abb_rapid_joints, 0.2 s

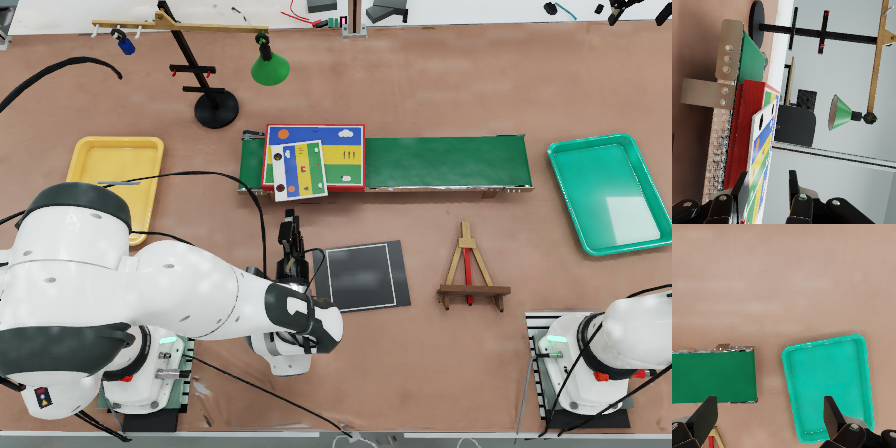R joints -5 7 3 -90 -1 94 1, 587 -542 409, -4 0 -100, -4 -100 0, 88. L joints -68 22 -19 -146 93 89 95, 286 159 149, 99 4 -9, 9 15 99, 36. Camera -39 29 1042, 32 3 -95, -1 -100 -3
T_ROB_R: MoveAbsJ [-4.8,6.6,3.3,-89.8,-0.8,94.1,1.5], vmax, fine, tool0;
T_ROB_R: g_MoveTo 88.4;
T_ROB_L: MoveAbsJ [-67.7,22.2,-18.5,-145.7,93.4,89.0,94.8], vmax, fine, tool0;
T_ROB_L: g_MoveTo 36.1;

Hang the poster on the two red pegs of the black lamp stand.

T_ROB_R: g_MoveTo 88.3;
T_ROB_L: MoveAbsJ [-69.6,28.3,-17.4,-144.3,95.3,83.1,97.5], vmax, fine, tool0;
T_ROB_L: g_MoveTo 35.7;
